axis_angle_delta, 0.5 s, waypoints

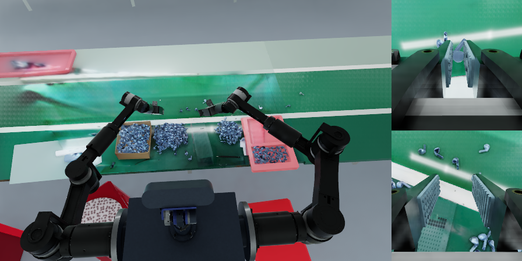R 682 -120 126, 59 23 -77, 37 -93 0, 37. L 750 152 48, 56 -8 -83, -14 -99 0, 12. Camera -136 -35 1152, 56 -2 -83, -6 -100 -1

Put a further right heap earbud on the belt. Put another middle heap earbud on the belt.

right position: 0.0 0.2 -0.2; rotation: 0.68 -0.35 0.64 0.4; gripper: 3.9
left position: 3.0 -3.3 -2.5; rotation: -0.08 -0.92 -0.38 8.1; gripper: 0.8
